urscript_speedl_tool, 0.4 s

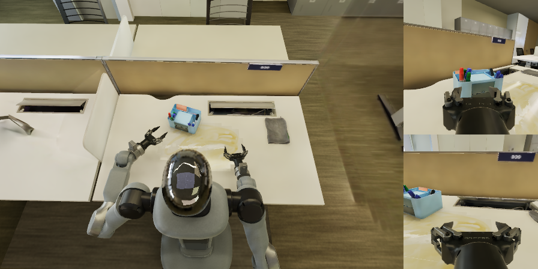R 191 1200 582, -12 28 95, 99 0 12, 102. L -252 1175 676, 64 15 76, 77 -4 -64, 68. Camera 1301, 0 88 48, 100 0 0

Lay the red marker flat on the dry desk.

speedl(in_tool([0.000, 0.000, 0.000, 0.00, 0.00, 0.00]), a=5) # right
rq_move(0) # right
speedl(in_tool([0.034, -0.069, 0.077, -0.64, 0.10, 0.12]), a=5) # left
rq_move(145) # left
